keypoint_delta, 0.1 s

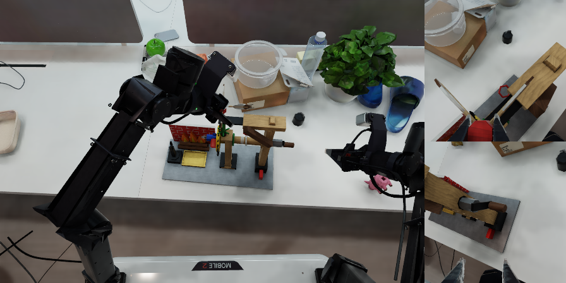R 269 603 293, -53 64 56, 84 50 21, 29. L 2 517 388, 55 69 47, 66 -1 -75, 18. Camera 863, -4 88 48, 100 4 0

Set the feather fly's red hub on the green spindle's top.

R500500500496498499504502501 L500505500488501514512500487
